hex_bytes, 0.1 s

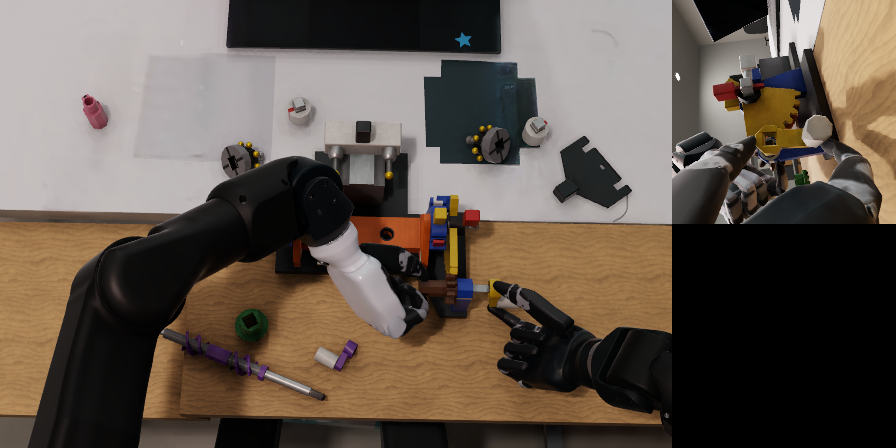R 190 1060 299, -70 13 71, 1 99 -17, 50, tips 11 86 165, 12 155 178, -5 101 117, -19 108 113, -38 117 111. L 100 1046 308, 79 52 31, -7 59 -80, 17, tips 11 105 157, 12 150 161, 26 112 111, 34 109 111, 57 108 108. Camera 1117, 0 94 35, 100 0 0

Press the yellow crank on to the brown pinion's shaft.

8187F77E77FB7E67E078E8008008008008008008008008008008008008008008007FA804802800800800FFF800800800800800800800800800800800800800800800
